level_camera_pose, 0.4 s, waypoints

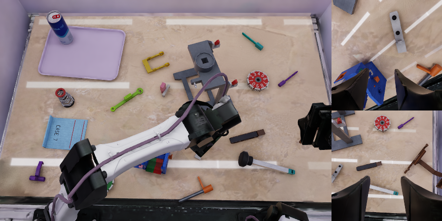R 331 621 220, -3 57 82, 100 0 4, 50. L 64 805 226, 12 95 30, 71 13 -70, 41. Camera 907, -2 93 37, 100 2 0
R583655305497557582600500504050 L516701306512595530571513430041

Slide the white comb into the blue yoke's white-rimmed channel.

L526712307522589540588499453041
